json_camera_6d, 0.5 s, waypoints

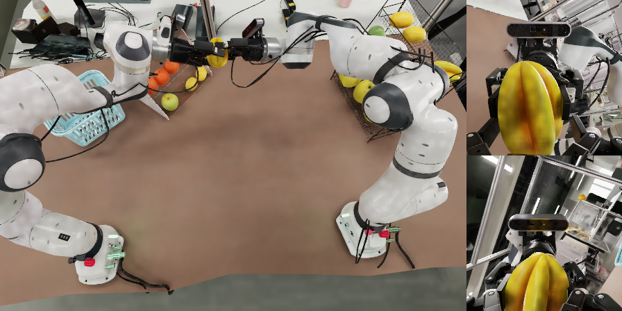R -63 -358 908, -93 12 -35, -35 1 94, 64. L -44 -328 911, 93 5 36, 36 -2 -93, 89. Camera 1158, -2 -40 -92
{"right": {"position": [-0.063, -0.358, 0.908], "rotation": [-0.116, -0.993, -0.034, -0.349, 0.009, 0.937], "gripper": 0.064}, "left": {"position": [-0.044, -0.328, 0.911], "rotation": [0.039, -0.998, 0.041, 0.364, -0.024, -0.931], "gripper": 0.089}}

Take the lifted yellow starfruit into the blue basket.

{"right": {"position": [-0.063, -0.358, 0.908], "rotation": [-0.116, -0.993, -0.035, -0.350, 0.008, 0.937], "gripper": 0.023}, "left": {"position": [-0.044, -0.326, 0.912], "rotation": [0.038, -0.998, 0.044, 0.365, -0.027, -0.931], "gripper": 0.027}}
